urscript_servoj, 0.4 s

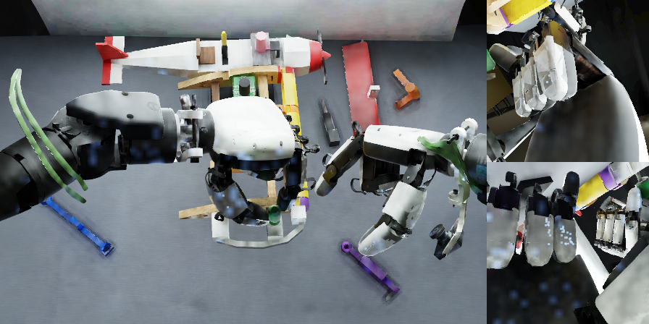R joints -39 -64 79 -67 21 53, 406 -79 105, -46 86 -23, -85 -35 40, 87, tips 34 130 71, 36 17 81, 25 72 4, 40 72 -9, 54 69 -26. L joints 23 -74 82 -93 41 146, 395 17 141, -74 -45 -50, 47 -88 10, 13, tips 31 -88 67, 31 -50 67, 17 -69 6, 31 -69 -8, 46 -70 -20. Camera 169 52 745, 44 0 -90, 0 -100 0
servoj([-0.6732, -1.1165, 1.3790, -1.1681, 0.3630, 0.9232]) # right
rq_move(33) # right
set_thumb([0.034, 0.130, 0.071]) # right
set_index([0.036, 0.017, 0.081]) # right
set_middle([0.025, 0.072, 0.004]) # right
set_ring([0.040, 0.072, -0.009]) # right
set_little([0.054, 0.069, -0.026]) # right
servoj([0.3947, -1.2838, 1.4297, -1.6247, 0.7182, 2.5405]) # left
rq_move(220) # left
set_thumb([0.031, -0.088, 0.067]) # left
set_index([0.031, -0.050, 0.067]) # left
set_middle([0.017, -0.069, 0.006]) # left
set_ring([0.031, -0.069, -0.008]) # left
set_little([0.046, -0.070, -0.020]) # left

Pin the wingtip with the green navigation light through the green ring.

rq_move(19) # right
set_thumb([0.034, 0.129, 0.071]) # right
servoj([0.4220, -1.3053, 1.4556, -1.6588, 0.7314, 2.5810]) # left
rq_move(255) # left
